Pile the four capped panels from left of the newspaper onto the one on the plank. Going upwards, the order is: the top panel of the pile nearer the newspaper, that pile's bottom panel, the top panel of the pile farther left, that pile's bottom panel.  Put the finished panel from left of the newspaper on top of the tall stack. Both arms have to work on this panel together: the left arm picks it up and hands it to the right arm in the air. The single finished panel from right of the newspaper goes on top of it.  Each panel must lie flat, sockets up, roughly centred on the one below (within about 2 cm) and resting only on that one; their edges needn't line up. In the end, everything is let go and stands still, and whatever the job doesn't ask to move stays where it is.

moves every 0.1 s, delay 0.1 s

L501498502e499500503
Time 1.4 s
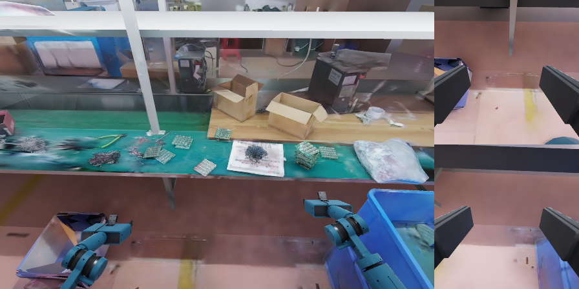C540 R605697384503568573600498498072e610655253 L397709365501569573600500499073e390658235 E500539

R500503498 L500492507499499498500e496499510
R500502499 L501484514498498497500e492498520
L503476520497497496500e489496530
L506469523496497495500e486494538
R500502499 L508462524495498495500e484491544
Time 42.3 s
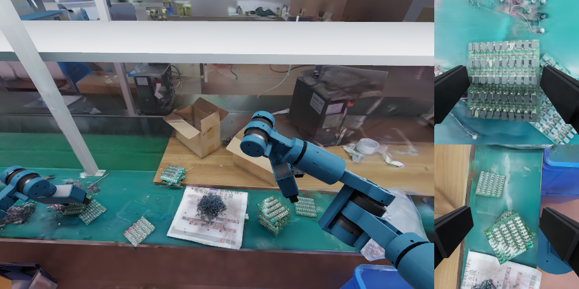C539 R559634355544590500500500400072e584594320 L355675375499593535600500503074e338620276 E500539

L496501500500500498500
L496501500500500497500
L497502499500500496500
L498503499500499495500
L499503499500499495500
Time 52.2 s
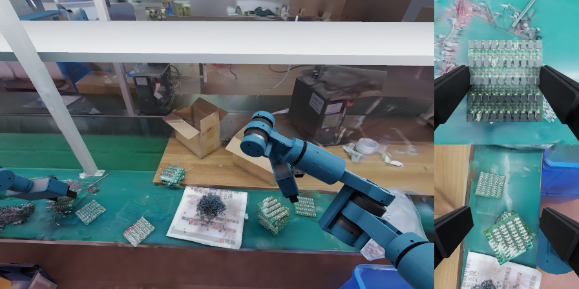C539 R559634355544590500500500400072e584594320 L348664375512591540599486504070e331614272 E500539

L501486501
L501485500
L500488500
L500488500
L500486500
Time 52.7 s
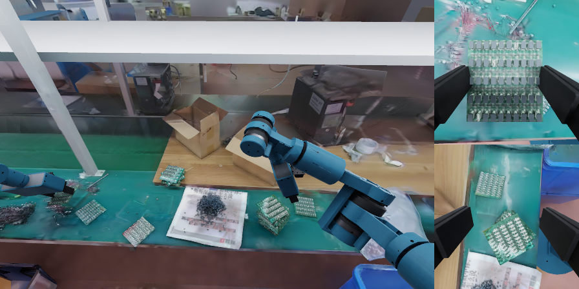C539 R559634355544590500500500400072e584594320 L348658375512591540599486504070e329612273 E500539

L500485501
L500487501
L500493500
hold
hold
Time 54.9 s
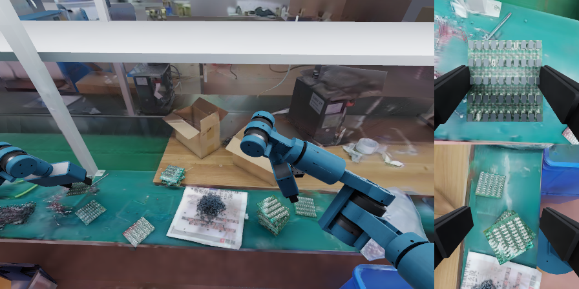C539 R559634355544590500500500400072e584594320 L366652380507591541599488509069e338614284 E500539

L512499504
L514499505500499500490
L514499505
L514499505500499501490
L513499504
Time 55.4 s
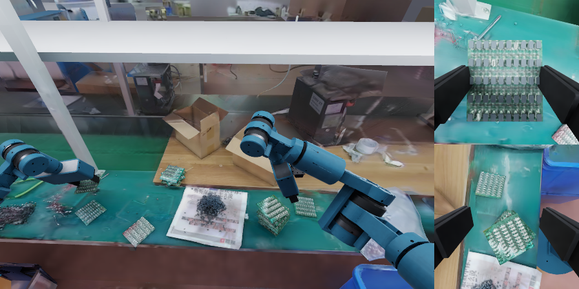C539 R559634355544590500500500400072e584594320 L373651383506591542599489510069e343615288 E500539

L510499503
L510499503
L513499504500499501490
L514500505
L514500505500499500490
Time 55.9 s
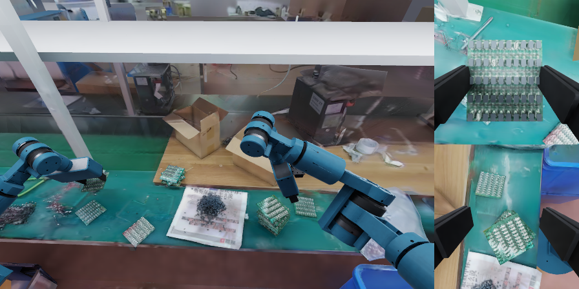C539 R559634355544590500500500400072e584594320 L379651385504591542599490511069e347615292 E500539

L514499505
L514499505500499501490
L509499503
L509499503
L512499504
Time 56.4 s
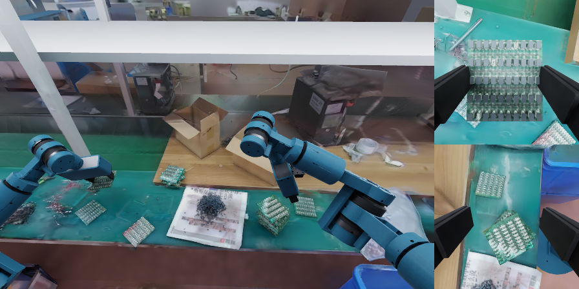C539 R559634355544590500500500400072e584594320 L385651387503591542599491513069e353616296 E500539

L514499504501499500490
L514499504e515504506
L514500504500499501490
L514499505
L511499503
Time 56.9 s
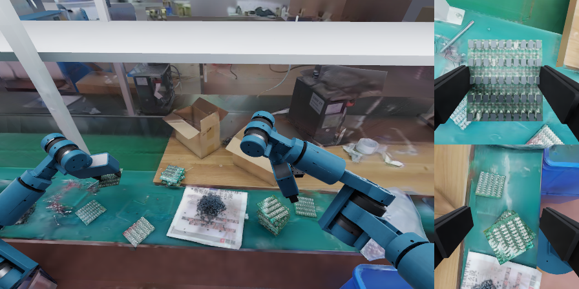C539 R559634355544590500500500400072e584594320 L392651389501591542599492515069e359617299 E500539

L510499503500499500490
L512500504
L514499505500499501490
L514499504
L514499504
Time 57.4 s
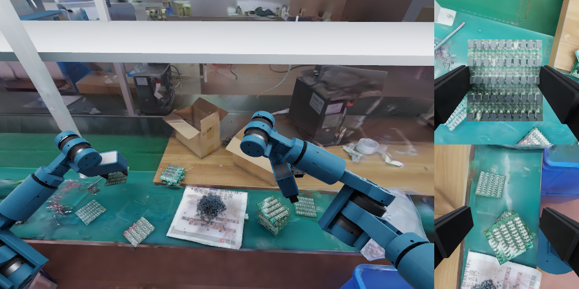C539 R559634355544590500500500400072e584594320 L398650391500591542598493517069e364617302 E500539

L514499505500499500490
L510499504
L510499503
L512499504500499501490
L514499504
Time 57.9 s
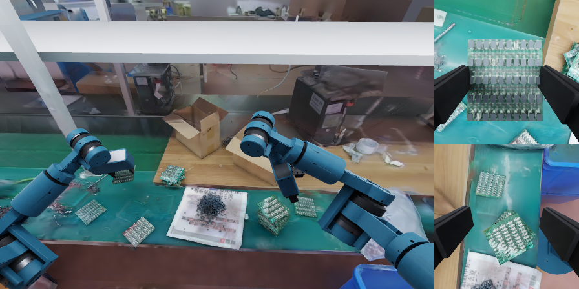C539 R559634355544590500500500400072e584594320 L404650393499591542598493518069e369616305 E500539

L514498504
L514499504500499501490
L514499505
L511499503
L510499503500499500490
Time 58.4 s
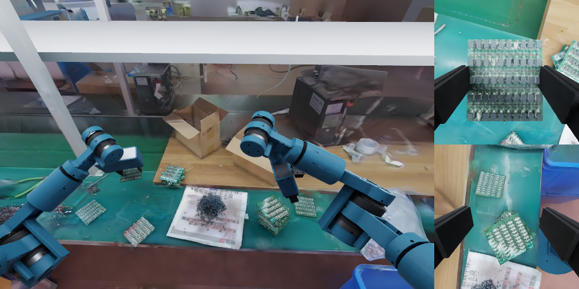C539 R559634355544590500500500400072e584594320 L411650395497591542598494519069e376615309 E500539

L512499504
L514499505500499501490
L514499505
L514499504
L513499504500499500490
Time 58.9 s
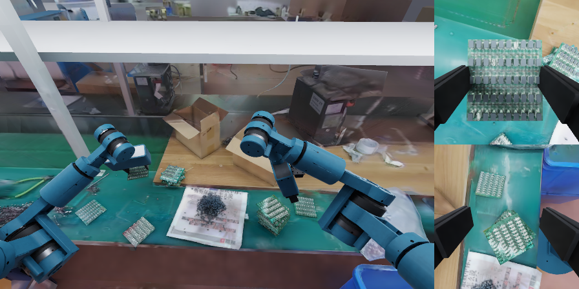C539 R559634355544590500500500400072e584594320 L417649397495591542598495521069e381614311 E500539

L510499503
L510499503
L512499504500499501490
L514498505
L514498505501499501490
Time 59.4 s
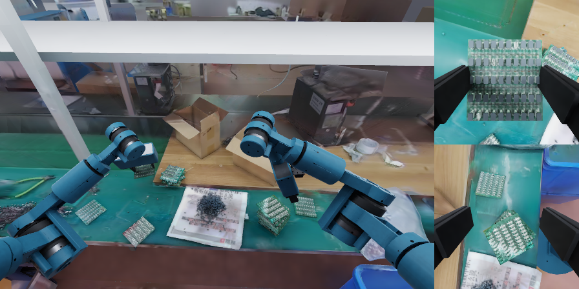C539 R559634355544590500500500400072e584594320 L423649399494591542597496523069e387613313 E500539

L513499504
L514499504
L511499503500499500490
L511499503
L513499504
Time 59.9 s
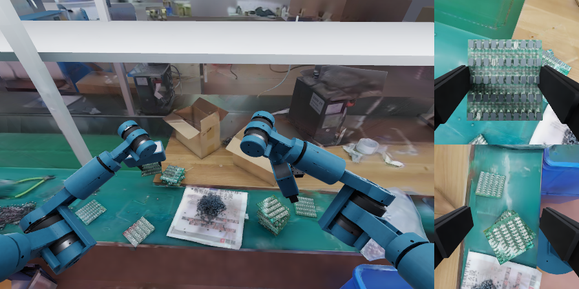C539 R559634355544590500500500400072e584594320 L430648401492590543597497525069e393611315 E500539

L514499505500499501490
L514499505
L513498504
L511498503500499500490
L510499503
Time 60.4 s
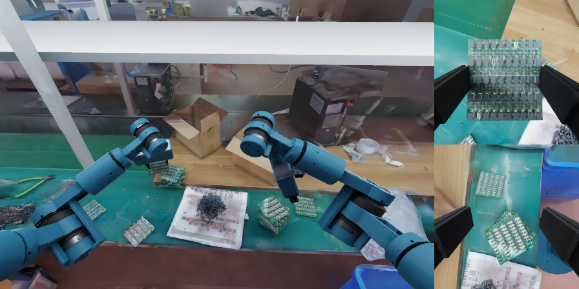C539 R559634355544590500500500400072e584594320 L436648403491590542597498526069e399608317 E500539

L507500502
L506499502
L507499503500499501490
L508499503
L507499502e501492505
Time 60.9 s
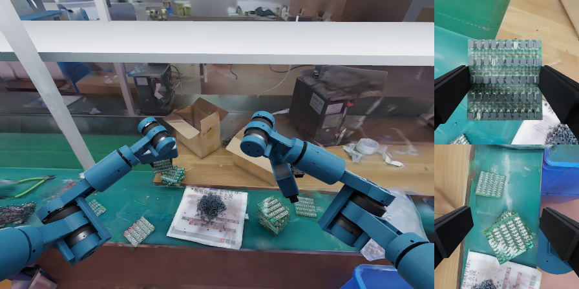C539 R559634355544590500500500400072e584594320 L440648404490590542596498527069e403606319 E500539

L506499502e499492505
L504499502
L505500501
L505500501
L504499502500499500490
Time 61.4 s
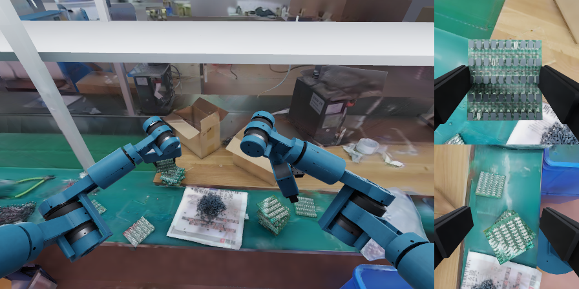C539 R559634355544590500500500400072e584594320 L443648405489590542596499527069e404603320 E500539

L503499502
L504499501e499493504
L503500500e497493504
L501499501
L502500501
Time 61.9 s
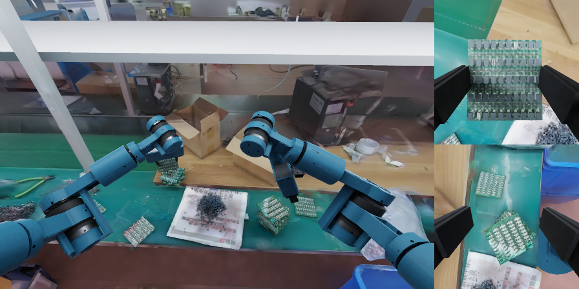C539 R559634355544590500500500400072e584594320 L445647406489590542596498528069e405601321 E500539

L502500501
L503499501
L503499501
L502500501500499501490
L502500501
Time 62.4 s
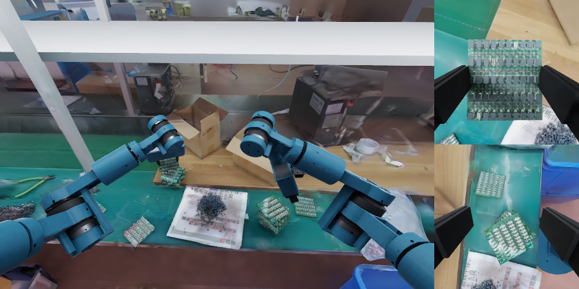C539 R559634355544590500500500400072e584594320 L446648406489590542596499529069e406601322 E500539

L503499500
L502499500
L502500501
L502500501
Le497496502
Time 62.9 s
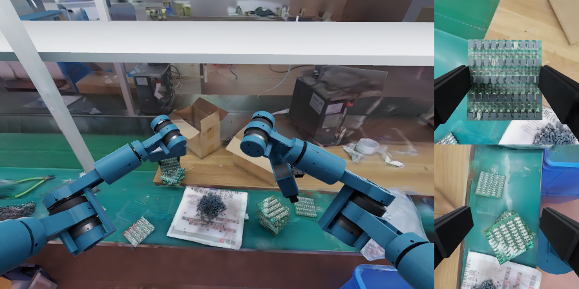C539 R559634355544590500500500400072e584594320 L447648407488590542596499529069e407600322 E500539

Le497496502
hold
hold
hold
L499506500
L498512499
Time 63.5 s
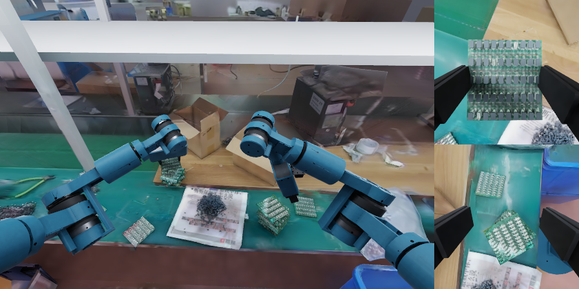C539 R559634355544590500500500400072e584594320 L448648407488590542596499529069e407599322 E500539

L498514499
L498511499
L499511500
L500513500
L500513499
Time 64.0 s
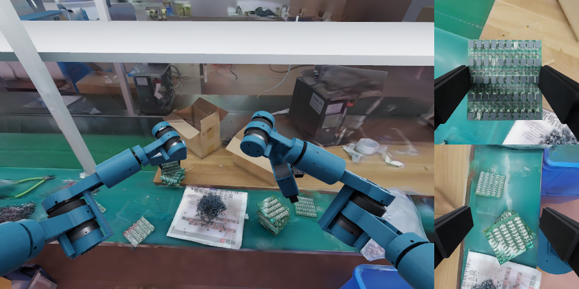C539 R559634355544590500500500400072e584594320 L447654407488590542596499529069e406602321 E500539

L500513499
L500514500
L500514500
L501509499
L502505499
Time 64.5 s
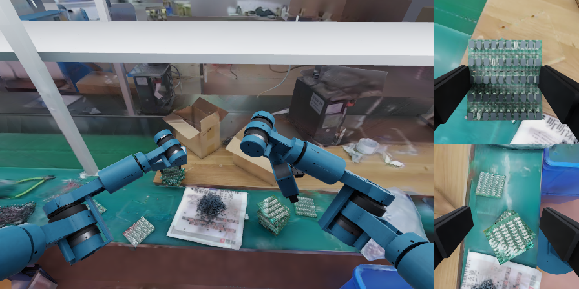C539 R559634355544590500500500400072e584594320 L447661407488590542596499529069e407604320 E500539

L502503500
L501503500
L500502500
hold
L500500500500500500514
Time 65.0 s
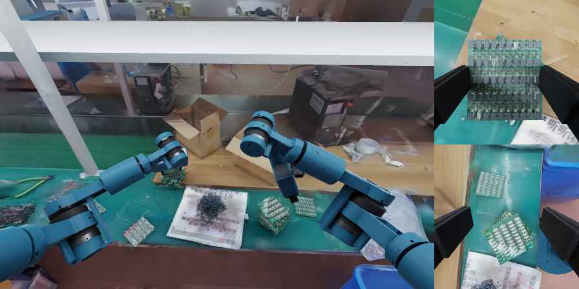C539 R559634355544590500500500400072e584594320 L448662407488590542596499529069e407605319 E500539

hold
hold
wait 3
L501497500
L501494500
L499493501
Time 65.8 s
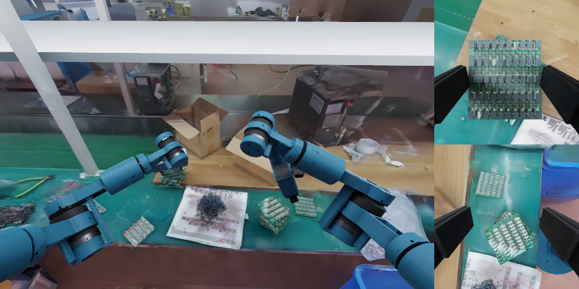C539 R559634355544590500500500400072e584594320 L447662406488590542596499529074e407605319 E500539

L497492501
L498489501
L499486500
L499485500
L500488501
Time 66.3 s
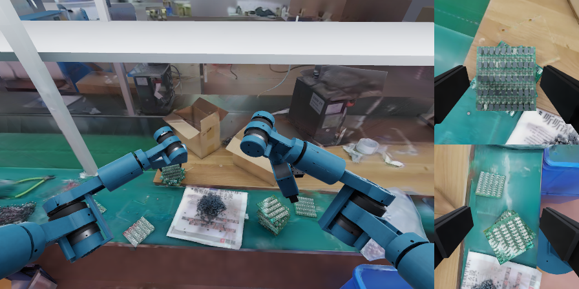C539 R559634355544590500500500400072e584594320 L447657406488590542596499529074e407603320 E500539

L500488501
L500486500
L500485500
L500487501
L500493501
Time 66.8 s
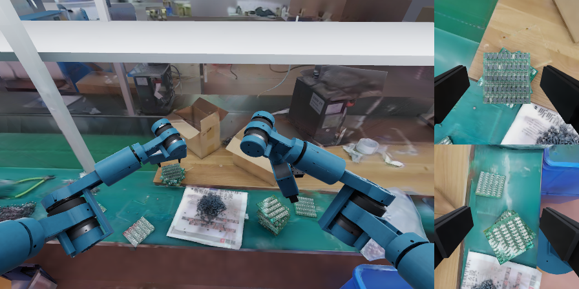C539 R559634355544590500500500400072e584594320 L447650407488590542596500529074e406600322 E500539

L500498500
hold
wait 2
L489505497499497500500e493505498
L461519487498490499500e476517492
L426534473496482500500e455531482
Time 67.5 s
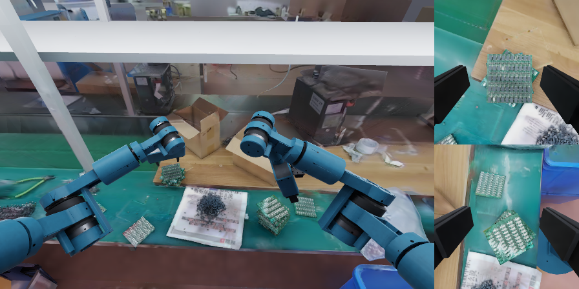C539 R559634355544590500500500400072e584594320 L443650405487590541594499533074e403602321 E500539

L399542459495476502500e440537472
L386540447495473503500e432537463
L384532439496473505500e431531458
L395521439498475506500e437523457
L418510449499481506500e450514464
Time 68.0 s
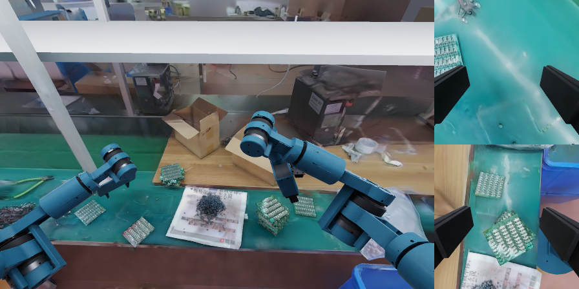C539 R559634355544590500500500400072e584594320 L389668381467591524569506572074e373618306 E500539

L451504467500489505500e470506477
L482501487500496502500e488502491
L497500498
L500500500
hold
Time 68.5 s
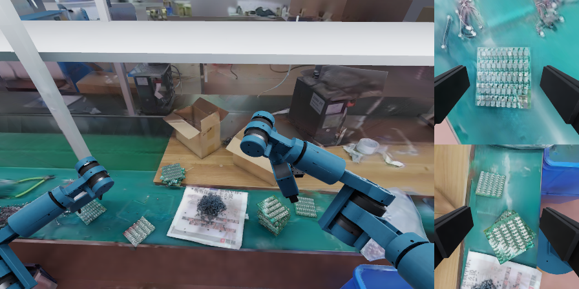C539 R559634355544590500500500400072e584594320 L371670369459589518558510581074e361621296 E500539

hold
L498504499500501500500
L497508498500502501500
L499511498
L502513499
L501507499
L500505499
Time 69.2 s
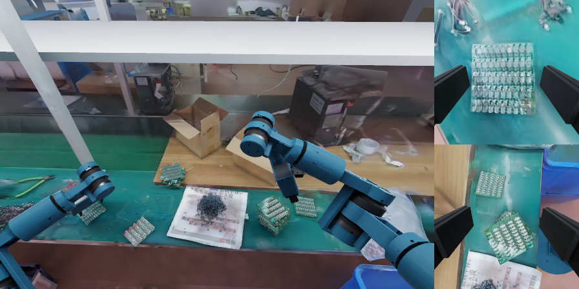C539 R559634355544590500500500400072e584594320 L371674369459589519559510580074e360622295 E500539

L500506500
L500505500
L500503500
L498500498
L496499496
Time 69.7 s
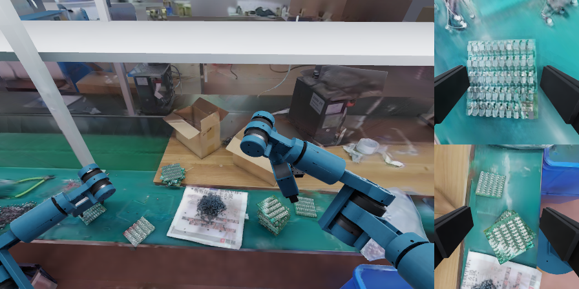C539 R559634355544590500500500400072e584594320 L371676369459589519559510580074e360623294 E500539

L496500496
L497500497501500499500
L498500498
L497501497502500499500
L498502498503500497500
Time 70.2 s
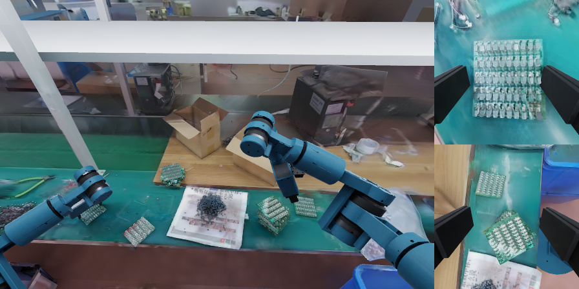C539 R559634355544590500500500400072e584594320 L369676367460589520560509580074e358624292 E500539

L498503498504500497500
L499502499504500497500
L499503498504500497500
L499502499503500498500
hold
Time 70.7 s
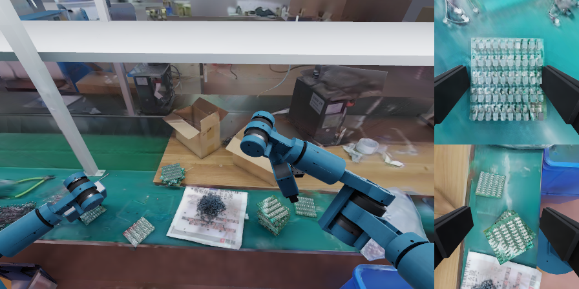C539 R559634355544590500500500400072e584594320 L369677367465590526560500580074e355626287 E500539

L500500500500500500471
L500500500500500500471
L500500500500500500477
L500500500500500500477
L500500500500500500477
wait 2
L500497500
L500495500
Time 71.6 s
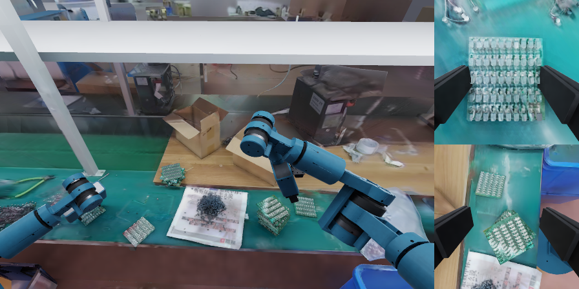C539 R559634355544590500500500400072e584594320 L369677367465590527560499580069e354626286 E500539

L500494500
L500493500
L500490500
L500487500
L500488501
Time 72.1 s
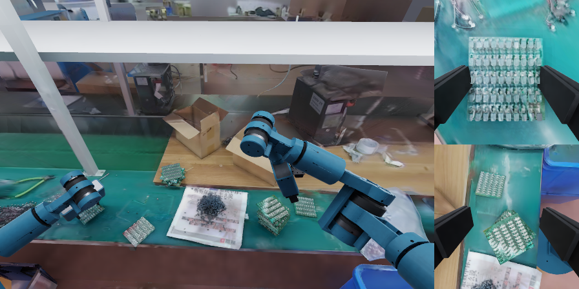C539 R559634355544590500500500400072e584594320 L369674366465590527560499580069e354625287 E500539

L500494501
hold
hold
hold
L505500504e505499505
L519502513499501499490e515498514
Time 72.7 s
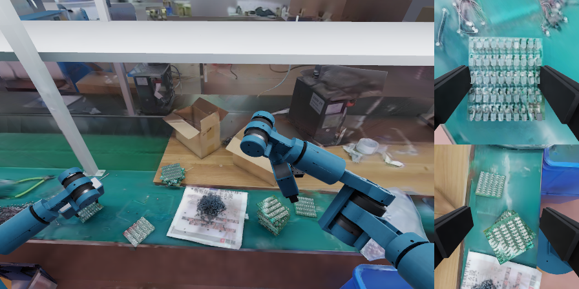C539 R559634355544590500500500400072e584594320 L369671367465590527560499580069e355624289 E500539

L538501526498504497490e528495526
L555497537498506496490e541490536
L570490545499507497490e551484543
L581481549500509497490e559475547
L587472548500511498490e563466546
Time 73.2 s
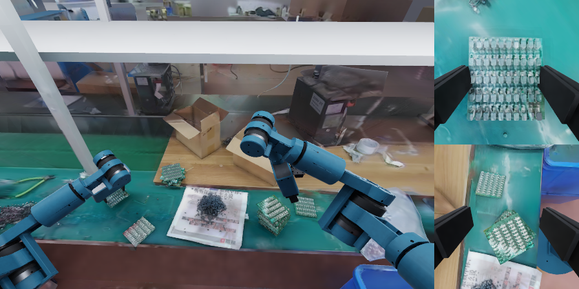C539 R559634355544590500500500400072e584594320 L395670384472592527567499574069e374618305 E500539

L587463544501512500490e565459542
L583456538502511501490e563454535
L575454531503510502490e558453527
L562457523503508502490e550457519
L545465515502506502490e538466511
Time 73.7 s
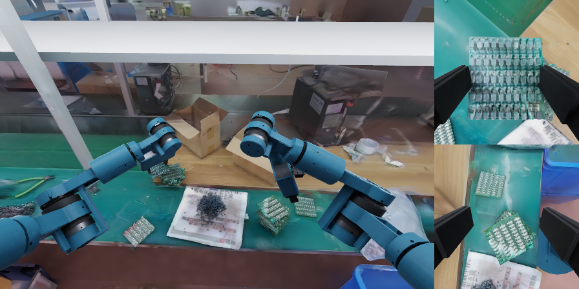C539 R559634355544590500500500400072e584594320 L437650403476591534580498560069e404598323 E500539

L526478509502504502490e522479506
L510491503e508492502
L502498501
hold
hold
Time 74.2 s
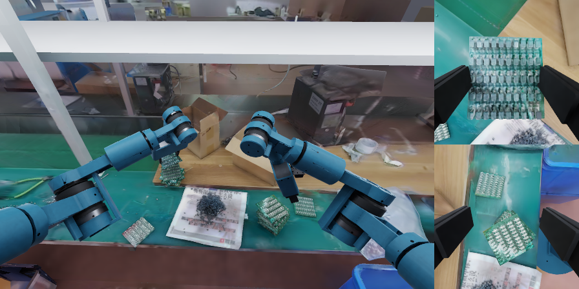C539 R559634355544590500500500400072e584594320 L447642406476590537583499556069e414590326 E500539

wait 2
L499506500
L498512500
L498514499
L498513499
L501513499
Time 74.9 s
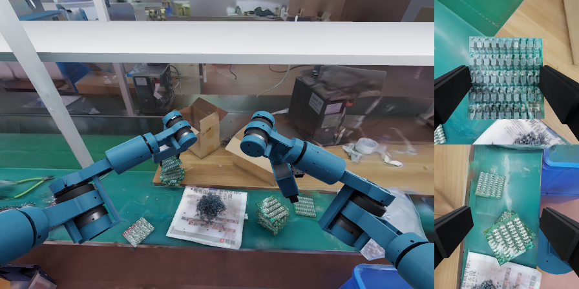C539 R559634355544590500500500400072e584594320 L447647406477590537583499556069e414592325 E500539

L502513499
L502514499
L502510500
L501510500
L501512500499500499490
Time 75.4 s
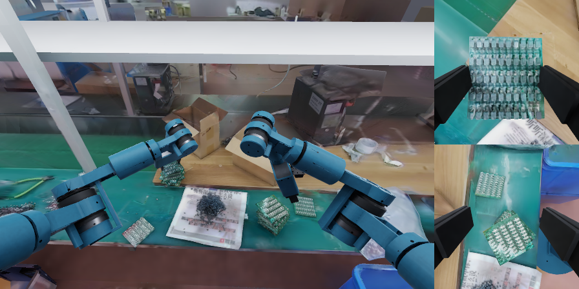C539 R559634355544590500500500400072e584594320 L447653406476590537583499556069e414594324 E500539

L500512499
L500510499e504508495
L500508500e505507496
L502506499
L501504499
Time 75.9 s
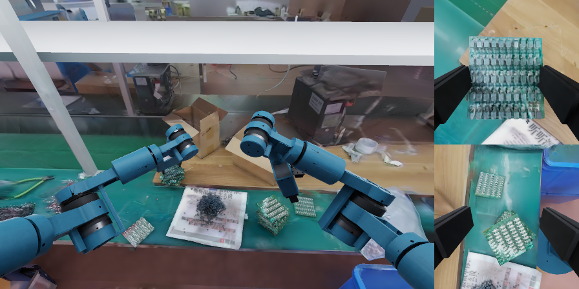C539 R559634355544590500500500400072e584594320 L447659406477590536583499556069e416597322 E500539

L500503500
hold
L500501500
L500501500500500500514
hold
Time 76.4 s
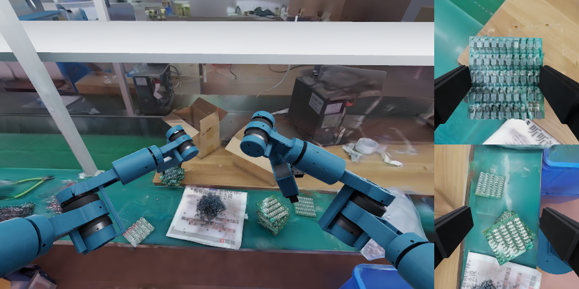C539 R559634355544590500500500400072e584594320 L447660406477590536583499556070e416597322 E500539

hold
hold
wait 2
L501496500
L501493500
L499493501
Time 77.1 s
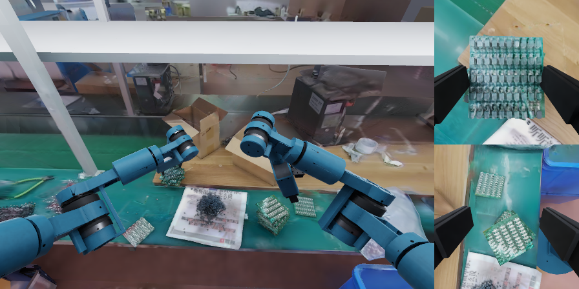C539 R559634355544590500500500400072e584594320 L447659406477590536583499556074e416597322 E500539

L497492501
L498489501
L499487501
L499486500
L500489500
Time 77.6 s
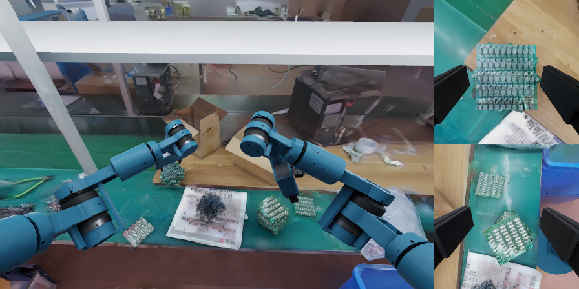C539 R559634355544590500500500400072e584594320 L447654406477590536583499556074e415595323 E500539

L500495500
hold
hold
hold
L501501498500499499500e500502499
L505503492500494496500e501509496
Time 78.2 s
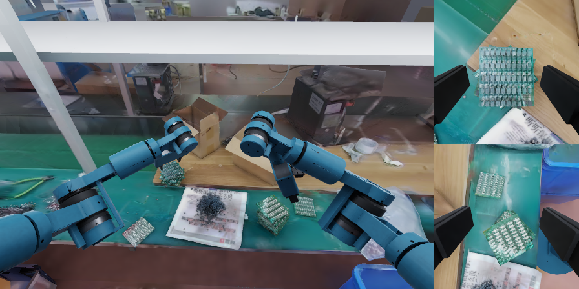C539 R559634355544590500500500400072e584594320 L447652406477590536583498556074e415595323 E500539

L508505483500488491500e503517491
L509506475499482487500e504525486
L505508469498475484500e505530482
L500509465497470482500e507533477
L491512460495465482500e508536473
